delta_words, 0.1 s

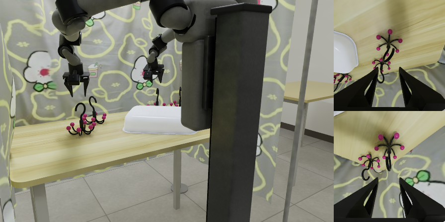R -60 206 1461, 14 90 41, -95 0 32, 51. L -381 212 1098, -4 99 15, -98 0 -21, 50. Camera 392, 0 25 97, 100 0 0

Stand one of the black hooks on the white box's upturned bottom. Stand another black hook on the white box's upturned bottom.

R down 14 away 2 ccw 1 open 1 L right 2 down 14 near 2 tipaway 0 open 2
